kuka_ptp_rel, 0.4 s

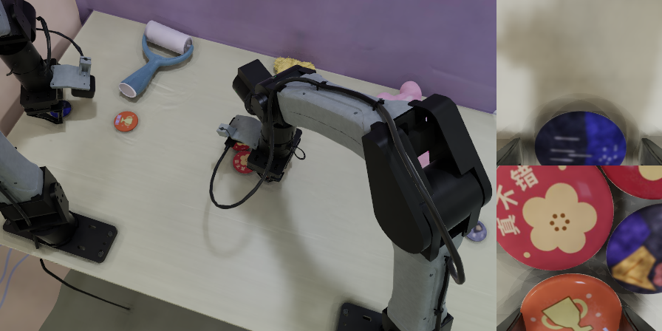R joints 50 117 81 -55 0 -31, 238 -23 18, 0 0 -100, 99 -15 0, 49. L joints 30 96 53 -47 0 91, 234 447 13, 1 1 -100, -87 -49 -1, 61. Camera -101 -67 711, 42 11 -90, 30 -95 2

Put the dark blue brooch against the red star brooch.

R: PTP_REL {A1 -1.10, A2 -3.95, A3 -0.14, A4 -0.74, A5 0.02, A6 -0.12}
R: GRIP(64.5)
L: PTP_REL {A1 -0.40, A2 -4.22, A3 0.54, A4 -0.47, A5 -0.23, A6 -0.18}
L: GRIP(38.1)
